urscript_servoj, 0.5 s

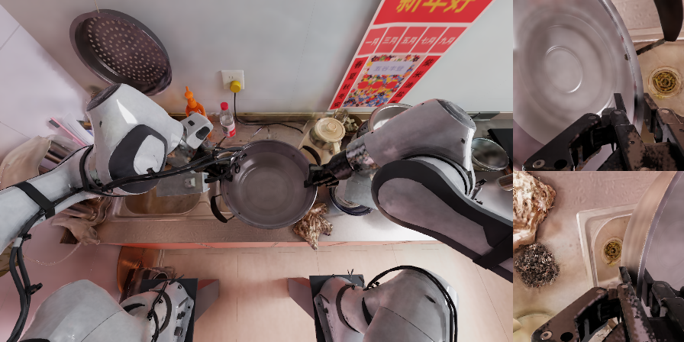R joints 47 -48 -38 -158 -5 126 23, 333 -168 284, 0 42 -91, 9 90 42, 14. L joints -37 -29 16 -151 -24 129 -6, 356 81 286, -4 -45 -89, 6 89 -45, 22. Camera 131 4 825, 42 -2 -91, -2 -100 2
servoj([0.8158, -0.8370, -0.6546, -2.7647, -0.0788, 2.1920, 0.4037]) # right
rq_move(214) # right
servoj([-0.6452, -0.5033, 0.2802, -2.6288, -0.4102, 2.2476, -0.1088]) # left
rq_move(191) # left

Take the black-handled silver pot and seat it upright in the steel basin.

servoj([0.8110, -0.8429, -0.6563, -2.7610, -0.0800, 2.1879, 0.4014]) # right
rq_move(255) # right
servoj([-0.6084, -0.5469, 0.2778, -2.5855, -0.3554, 2.1479, -0.1325]) # left
rq_move(109) # left
